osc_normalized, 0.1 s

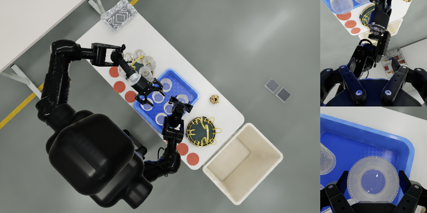R 470 -93 84, 58 22 -79, 35 -94 0, 87. L 327 -21 342, 12 -83 -55, 94 -9 34, 78. Camera 211 -150 1388, 9 9 -99, 72 -70 0

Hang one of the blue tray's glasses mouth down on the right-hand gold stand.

[0.000, 0.000, 0.000, 0.000, 0.000, 0.000, -1.00, 0.003, -0.021, -0.006, -0.009, -0.021, -0.027, -0.77]
